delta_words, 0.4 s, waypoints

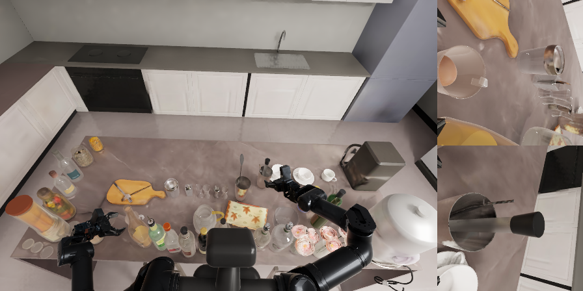R 347 1067 700, -31 56 77, 93 1 37, 103. L -487 1129 453, 64 57 52, 63 1 -78, 92. Camera 1241, 2 74 67, 100 -3 0

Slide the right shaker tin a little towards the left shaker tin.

R down 8 away 1 tipaway 0 open 1 L right 0 open 1
